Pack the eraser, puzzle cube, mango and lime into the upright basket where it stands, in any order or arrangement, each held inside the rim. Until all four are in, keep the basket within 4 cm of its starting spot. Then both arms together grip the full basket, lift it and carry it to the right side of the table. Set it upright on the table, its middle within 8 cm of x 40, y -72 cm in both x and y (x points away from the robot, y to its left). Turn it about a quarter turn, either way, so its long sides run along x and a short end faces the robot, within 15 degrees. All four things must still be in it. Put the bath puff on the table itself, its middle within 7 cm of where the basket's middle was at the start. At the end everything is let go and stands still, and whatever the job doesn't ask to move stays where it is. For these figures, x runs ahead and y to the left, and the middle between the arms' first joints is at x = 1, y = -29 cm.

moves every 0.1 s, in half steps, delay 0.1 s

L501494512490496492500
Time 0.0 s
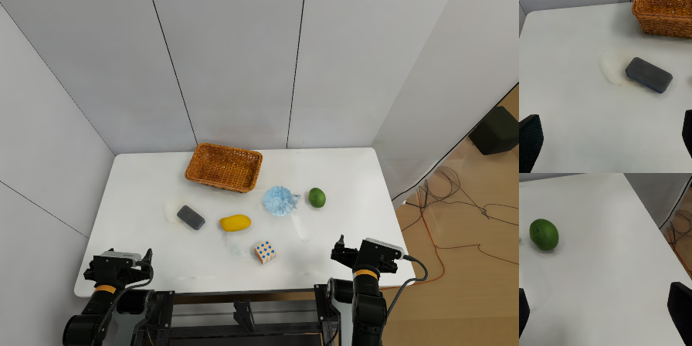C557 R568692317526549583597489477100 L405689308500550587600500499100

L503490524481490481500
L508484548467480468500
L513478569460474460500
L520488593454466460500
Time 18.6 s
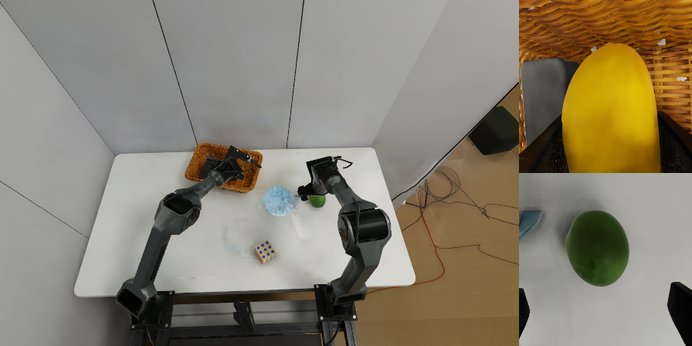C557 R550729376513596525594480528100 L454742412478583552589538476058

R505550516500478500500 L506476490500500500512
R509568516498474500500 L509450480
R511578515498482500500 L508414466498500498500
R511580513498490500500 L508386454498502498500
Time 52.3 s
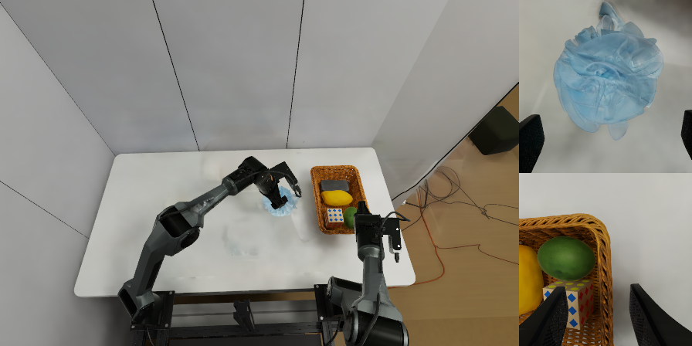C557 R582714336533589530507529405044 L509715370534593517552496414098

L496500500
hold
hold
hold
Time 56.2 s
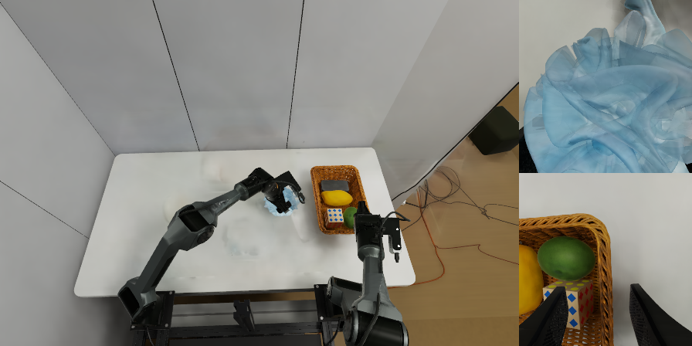C557 R582714336533589530507529405044 L515737375535592516553495415087

hold
hold
hold
hold
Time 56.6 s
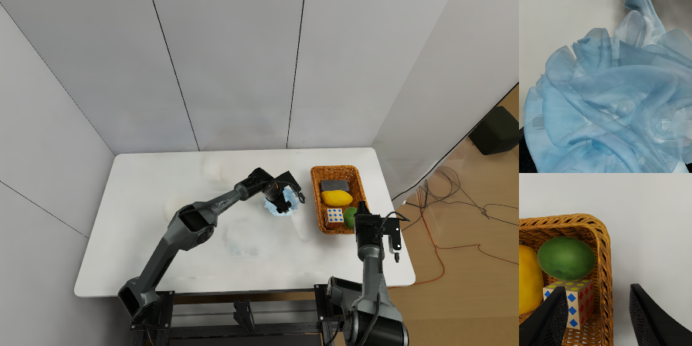C557 R582714336533589530507529405044 L515737375535592516553495416087

hold
L486474507500498500490
L475448515500496500490
L446432534500486500490
L421420554502480498490
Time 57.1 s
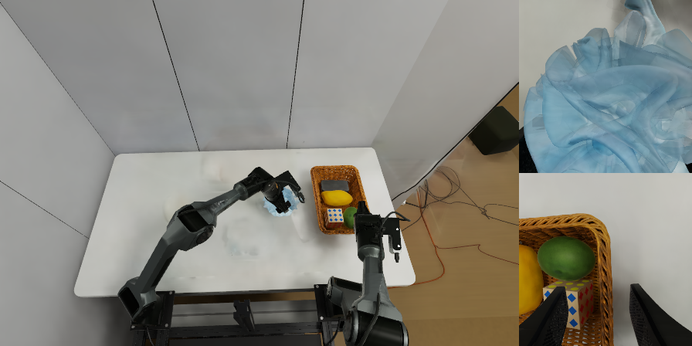C557 R582714336533589530507529405044 L511733375533593515555494417087

L388428585504468496490
L363448602504462498490
L349472607502458500490
L345484607500458500490
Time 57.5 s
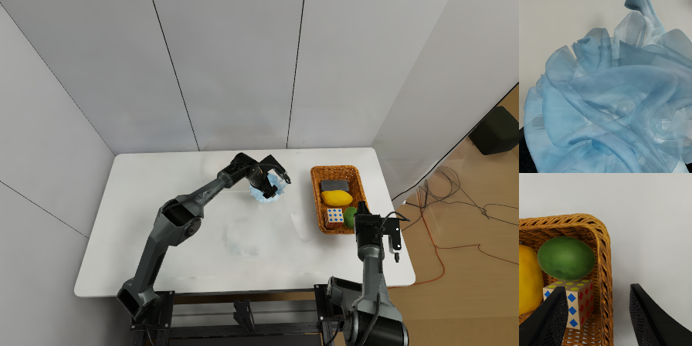C557 R582714336533589530507529405044 L491726390530593523571494430087

L347490603502458500490
L349494601502460500490
L372516588504466500490
L394538575504472500490
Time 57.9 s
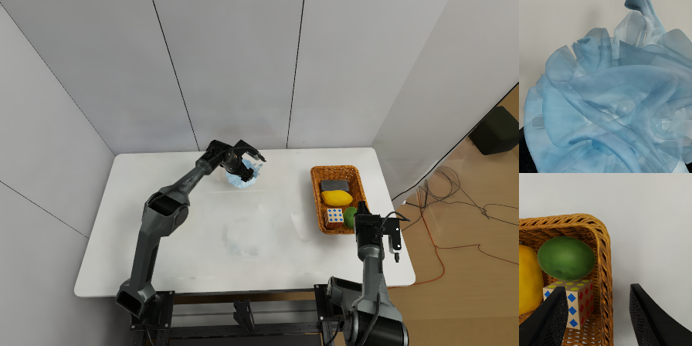C557 R582714336533589530507529405044 L470728403524593527583494445087

L429550555504480498490
L456552542504488498490
L479530527504494498490
L489510520504496498490
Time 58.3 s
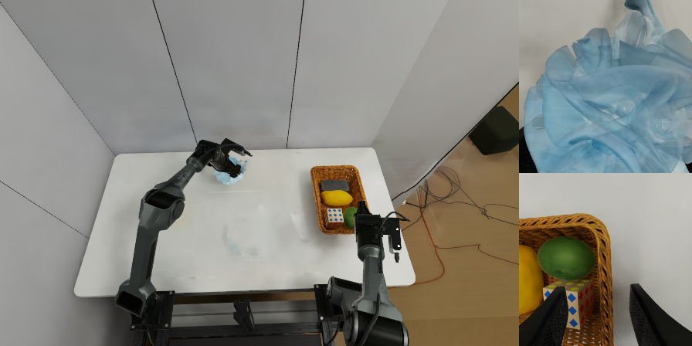C557 R582714336533589530507529405044 L461737409521593529588495452087

L491496516506498498490
L493494516506498498490
L493496514
L493494514
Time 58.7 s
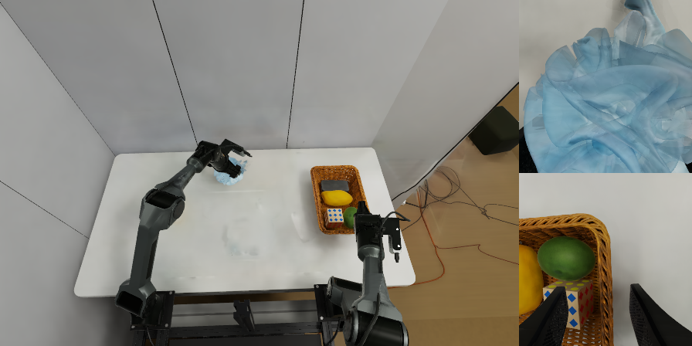C557 R582714336533589530507529405044 L461737409521593530588495452087

L494496510
L494496508
L496498506
L496498504
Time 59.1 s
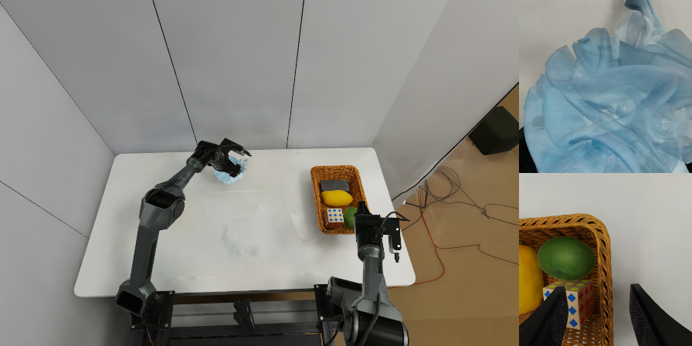C557 R582714336533589530507529405044 L461737410522592531588495453087

hold
hold
hold
L500498500500500500514
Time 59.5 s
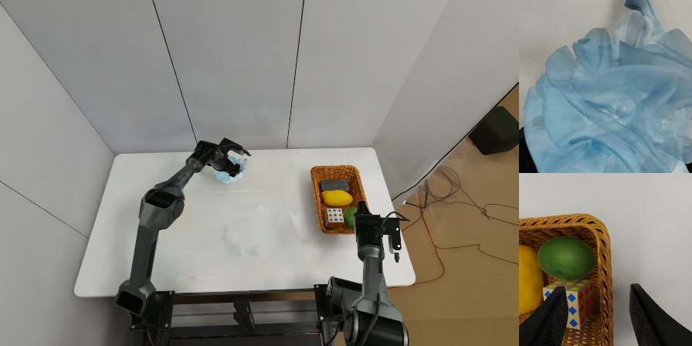C557 R582714336533589530507529405044 L460737410522592531588495453087

L502498500500500500513
L502498500500500500511
hold
hold
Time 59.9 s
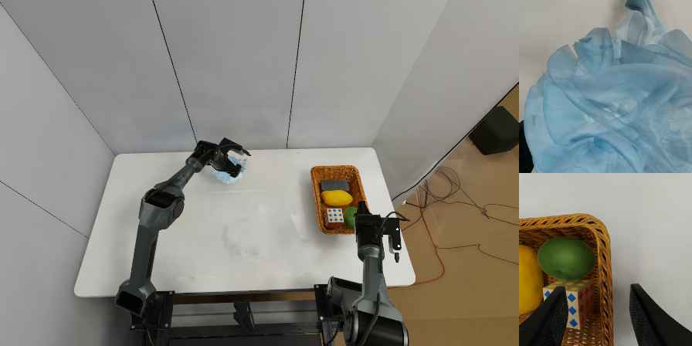C557 R582714336533589530507529405044 L460737411522592531588495453099

hold
hold
hold
hold
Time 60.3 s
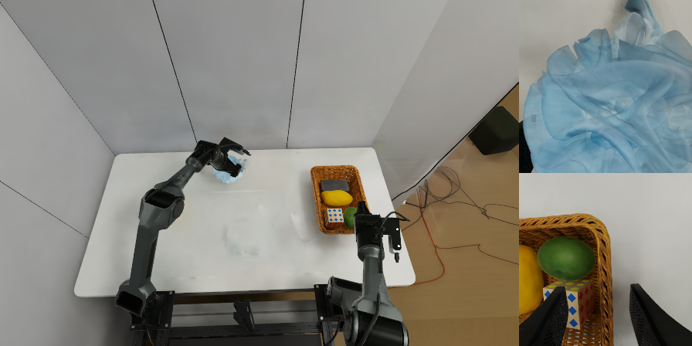C557 R582714336533589530507529405044 L460736411522592531588495453099

L498486496
L496468494
L494440490
L495412488
L495394488506500496500
L493390486508500496500
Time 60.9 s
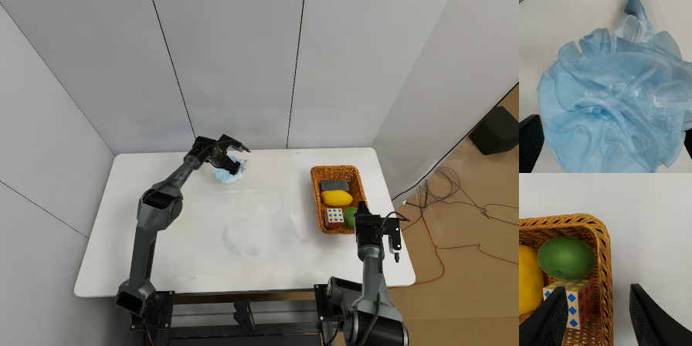C557 R582714336533589530507529405044 L460724409522592532588495453099

L493408486508500496500
L493426486506500498500
L494454490
L496476494
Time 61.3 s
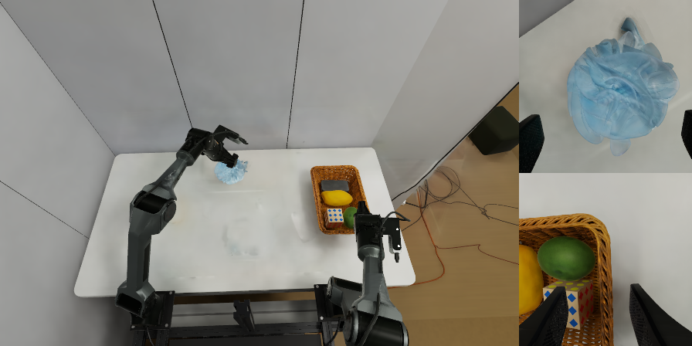C557 R582714336533589530507529405044 L459714408524591535588496452099

L498488496
L498492496
L498492498
L500492498
L500492498
